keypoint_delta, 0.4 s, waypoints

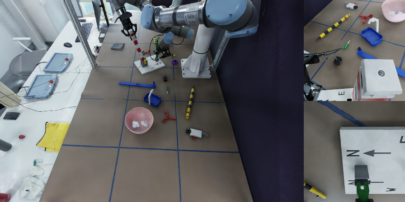R 40 905 1193, -26 84 48, -88 0 -47, 16. L -159 696 1121, 39 78 -48, -87 15 -47, 34. Camera 1016, -1 82 58, 100 2 0

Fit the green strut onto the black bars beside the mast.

R501508500484498494512498509 L500500500496501498504499502
